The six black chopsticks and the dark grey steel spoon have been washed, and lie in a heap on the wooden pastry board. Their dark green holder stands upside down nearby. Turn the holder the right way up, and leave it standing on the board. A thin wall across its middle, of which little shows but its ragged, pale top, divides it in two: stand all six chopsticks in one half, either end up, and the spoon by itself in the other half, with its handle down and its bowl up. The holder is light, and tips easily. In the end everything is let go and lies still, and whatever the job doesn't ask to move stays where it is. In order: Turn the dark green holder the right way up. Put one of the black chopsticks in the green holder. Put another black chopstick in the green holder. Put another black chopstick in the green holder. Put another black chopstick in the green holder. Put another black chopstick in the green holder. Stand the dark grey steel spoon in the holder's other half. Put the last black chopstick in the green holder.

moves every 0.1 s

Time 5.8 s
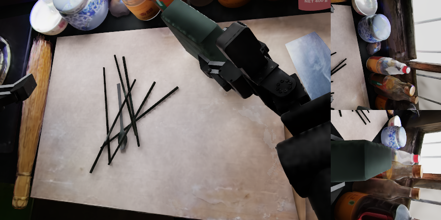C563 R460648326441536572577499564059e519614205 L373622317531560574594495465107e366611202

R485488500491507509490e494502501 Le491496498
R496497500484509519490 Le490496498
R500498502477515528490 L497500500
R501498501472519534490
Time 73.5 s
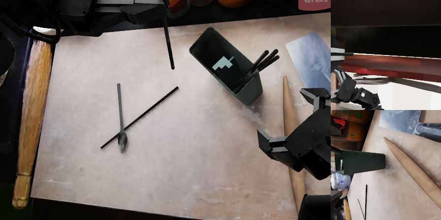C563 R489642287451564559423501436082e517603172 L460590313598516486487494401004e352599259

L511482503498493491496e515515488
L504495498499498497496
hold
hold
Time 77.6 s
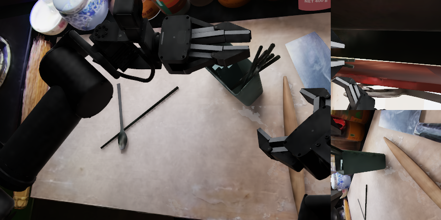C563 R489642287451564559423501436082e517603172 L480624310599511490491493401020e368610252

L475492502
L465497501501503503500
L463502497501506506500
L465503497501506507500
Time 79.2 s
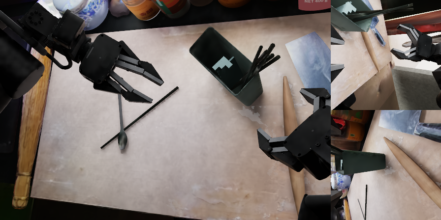C563 R489642287451564559423501436082e517603172 L436635298570555455448495414031e344594258

L469515490508514511505
L470516490508514511505
L470517491509513510500
L471518491510513509500
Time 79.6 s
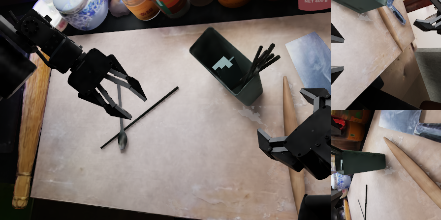C563 R489642287451564559423501436082e517603172 L423642295551570451433497426036e341590259

L471519490510514510500
L472519490510514509500
L473519490510513508500
L473521490511513508500
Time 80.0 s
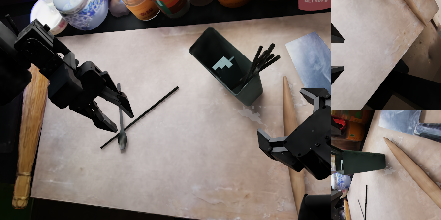C563 R489642287451564559423501436082e517603172 L412650291532583455420498440036e337587258

L474522490511514507500
L475522489511513507500e489490497
L475522490511513506500e489489496
L478521492512514505500
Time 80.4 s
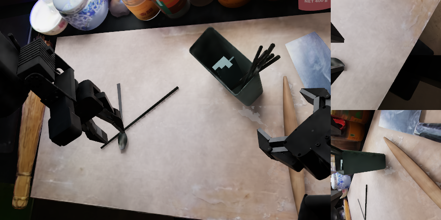C563 R489642287451564559423501436082e517603172 L402659288516593466410500457036e333584256

L483521494512513505500
L491513494506508503500
L495512495505507502500
L496515499508508502500
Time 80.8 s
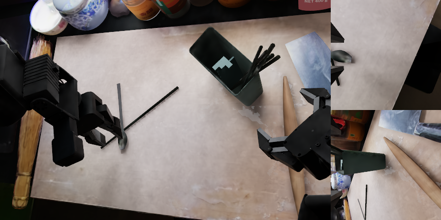C563 R489642287451564559423501436082e517603172 L398666288508597476405500469036e332583255

L498515496507508502500
L499508496504505501500
L501507497503504500500
L500508499504504500500
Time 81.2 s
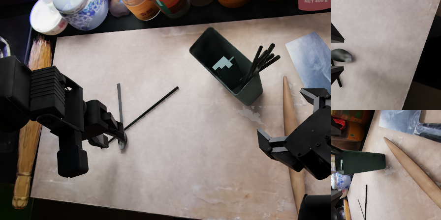C563 R489642287451564559423501436082e517603172 L397669287505598483403501477036e332584254

L500508498503504501500
L501506498502504501500
L502506498503503500500
L501506499503503500500
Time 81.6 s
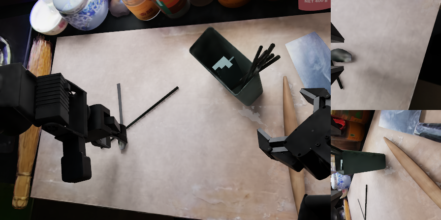C563 R489642287451564559423501436082e517603172 L397672287504599487402501481036e332585254

L500506498502503500500
L500505499502503500500
L500504499
L501502498
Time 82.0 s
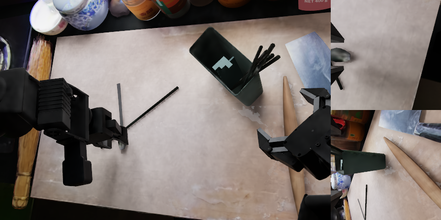C563 R489642287451564559423501436082e517603172 L397673287503599490401501485036e332585253

hold
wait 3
L500503500
L499504500500501500500
L499505499
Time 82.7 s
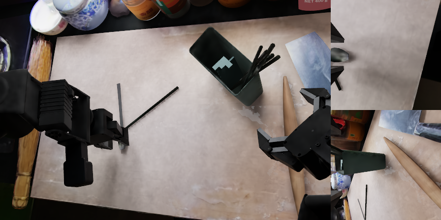C563 R489642287451564559423501436082e517603172 L397675287503599490401501486036e333585253

L499505500500502500500
L499505500
L499505501
L500505501
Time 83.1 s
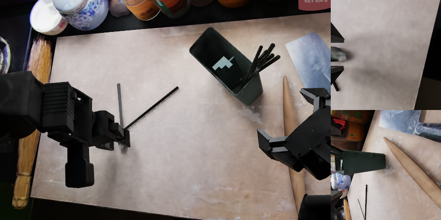C563 R489642287451564559423501436082e517603172 L397677287503599490401501487036e333586254

L500505501
L500503501
L500503501
L500505500
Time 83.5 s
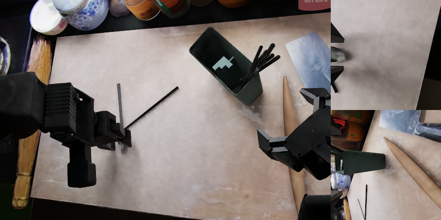C563 R489642287451564559423501436082e517603172 L397678287503599490401501487036e334586254

L500505500
L499504500
L500503500
L500503500
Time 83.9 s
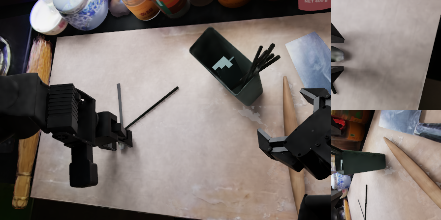C563 R489642287451564559423501436082e517603172 L397680287503599490401501487036e334587254

L500503500
L499503500
L500503500
L500503499
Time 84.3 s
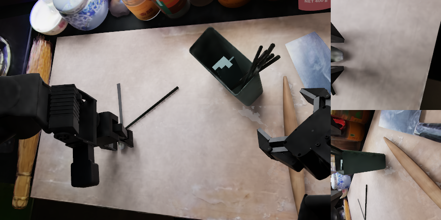C563 R489642287451564559423501436082e517603172 L397680287503599490401501487036e335587254

L500503499
L500500500
hold
L500499500
L499498500
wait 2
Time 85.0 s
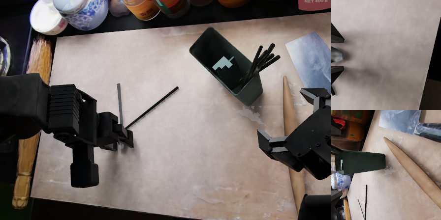C563 R489642287451564559423501436082e517603172 L397680287503599490401502487036e335587254

L498500501500500501464
L497501501500501501464
L498492501500501501476
L499483501500500500476
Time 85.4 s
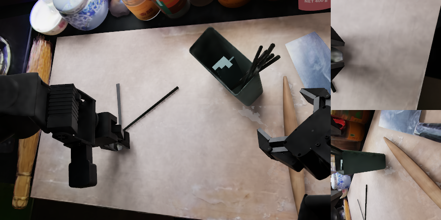C563 R489642287451564559423501436082e517603172 L396679286502599489401500488025e334587254

L502471504499497500476
L502464507497495500490
L508465513492492499490
L510470517489488500490
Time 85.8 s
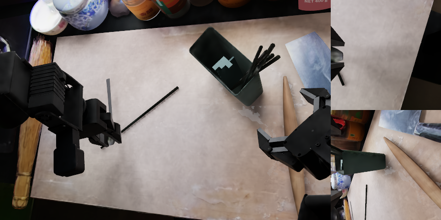C563 R489642287451564559423501436082e517603172 L398667287503598481402499481025e333584255

L513476521489487499490
L514479519488487498490
L513480519488486497490
L513479519488486497490
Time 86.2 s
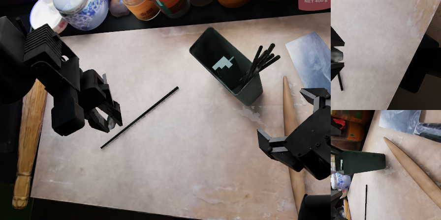C563 R489642287451564559423501436082e517603172 L403657294512592462408495460025e338585262

L512479519488487496490
L513479518488487495490
L513480518488487495490e506493515
L513480518489487495490e505491516
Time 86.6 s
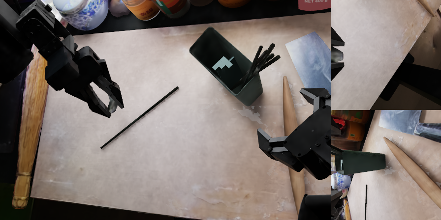C563 R489642287451564559423501436082e517603172 L409648300527582449417493444025e341585266

L511479519490487495490
L512479518489487493490
L512479517489486492490
L513480517490486492490e503494508
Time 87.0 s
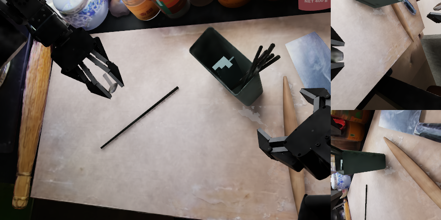C563 R489642287451564559423501436082e517603172 L414640306546569443429490431025e343584270

L512480517490487492490e501493508
L510480518490487493490
L511479518491486491490
L513479516492487490490
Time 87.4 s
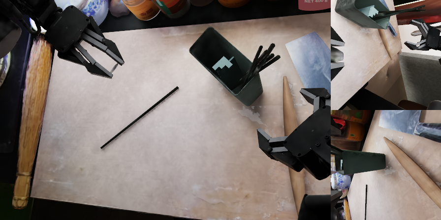C563 R489642287451564559423501436082e517603172 L419631313564554445442488420025e344583271

L512481515491487490490
L513481515491487489490
L512481516493486488490
L512481515493486488490
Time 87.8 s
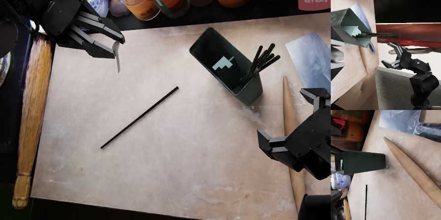C563 R489642287451564559423501436082e517603172 L424623318580538453455486412025e344584270

L511481514493487488490e498502496
L512481514494487488490e498503495
L510482515495488488490
L510481514495487487490
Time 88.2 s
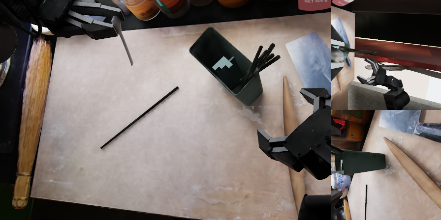C563 R489642287451564559423501436082e517603172 L429613326594516469472485405025e344586268

L512481515496487487490
L512481513496488487490
L513480513497487486490
L512481513498487486490
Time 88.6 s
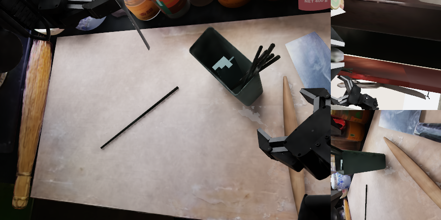C563 R489642287451564559423501436082e517603172 L434605332599496488488484402025e344590264

L507490506499493492490
L503497500
hold
hold
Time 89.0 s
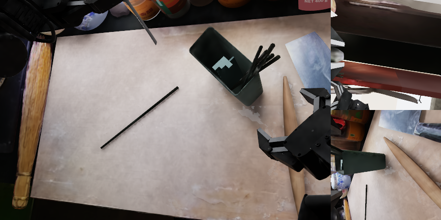C563 R489642287451564559423501436082e517603172 L436603333599491492491484402025e345592263

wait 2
L513499499
L525498498
L535497495
L537495495501501500490
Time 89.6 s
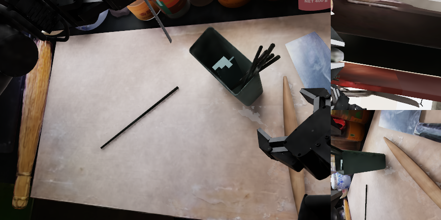C563 R489642287451564559423501436082e517603172 L445603332599492493492484402025e349594264

L535495494
L533503494502501499490
L533511494e524515501
L526512495
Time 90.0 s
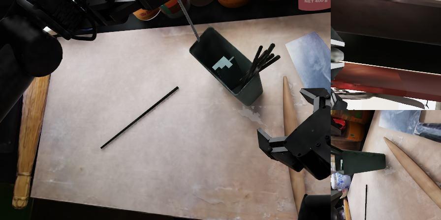C563 R489642287451564559423501436082e517603172 L457605330599492492491486401025e355597266

L513520496
L504532497
L503529496
L503528496
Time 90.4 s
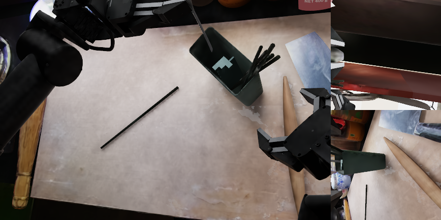C563 R489642287451564559423501436082e517603172 L460615329599491492491486401025e361601264

L501532496
L501527496
L502525497
L502525497
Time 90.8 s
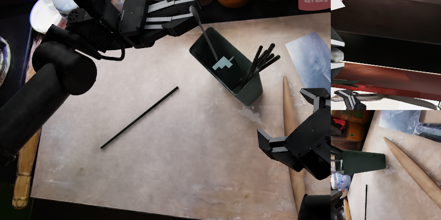C563 R489642287451564559423501436082e517603172 L460625328599491492491486401025e366603264

L502522497
L502517497
L501516498
L502515498
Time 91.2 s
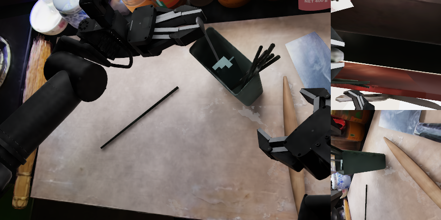C563 R489642287451564559423501436082e517603172 L461633327599491492491486401025e371605264

L502511498
L501508499
L501507499
L501506500
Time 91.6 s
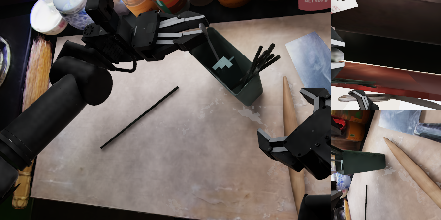C563 R489642287451564559423501436082e517603172 L461636326599491492491486401025e374605264

L501505500
L501505500
L501505500
L501503500
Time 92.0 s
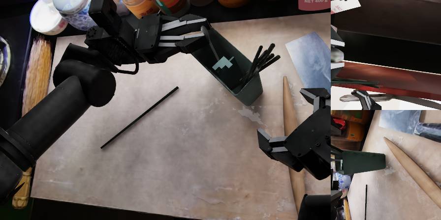C563 R489642287451564559423501436082e517603172 L461638326599491492491486401025e376606264

L501502500501500500518
L501501500501500500518
L501500500500500500515
hold
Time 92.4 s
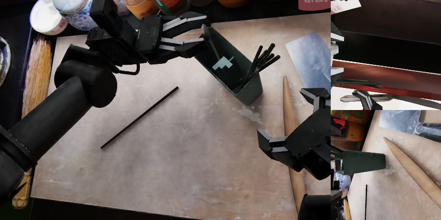C563 R489642287451564559423501436082e517603172 L461639326599491492491486401041e377606264

hold
hold
L486497502
L472494503500500501500
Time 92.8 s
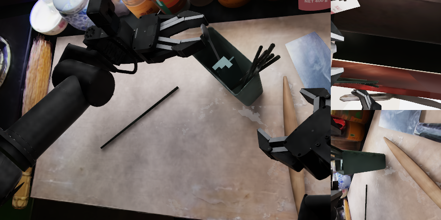C563 R489642287451564559423501436082e517603172 L458638327599491492491486401041e374605264

L463496499501499505500
L463499492501498508500
L463500488500497508500
L465503482500497511489
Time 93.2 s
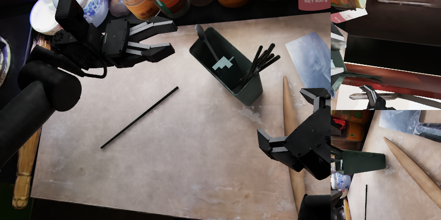C563 R489642287451564559423501436082e517603172 L444636325600502496496487401040e357602258

L467505477500496514489
L473505478500497512492
L475507479500497514493e464482478
L475508480500496517495e463477478
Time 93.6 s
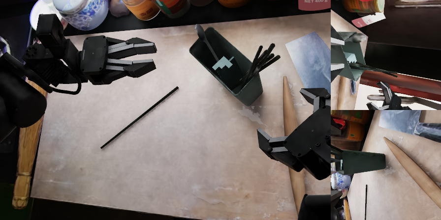C563 R489642287451564559423501436082e517603172 L435638318598519501504487401029e341596251

L476508481499495518494
L480511483498495518500
L484511486498495518500
L486511488498495518500
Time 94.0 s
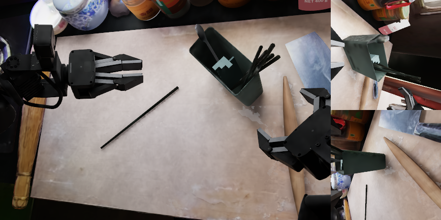C563 R489642287451564559423501436082e517603172 L427642313590544509516488402023e329585246

L490511489498495518500
L492511490498495518500
L494509493498496518500
L494509495497495518500
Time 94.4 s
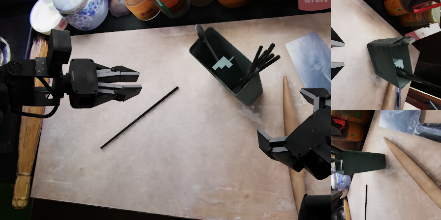C563 R489642287451564559423501436082e517603172 L422648310573567514527490404023e326580247

L497508496497495517500
L500508496497495516500
L501508497496495516500
L501509498496496516500
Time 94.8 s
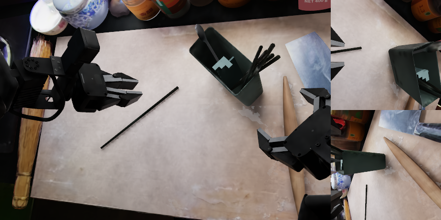C563 R489642287451564559423501436082e517603172 L419654308551584515538493408023e330583252

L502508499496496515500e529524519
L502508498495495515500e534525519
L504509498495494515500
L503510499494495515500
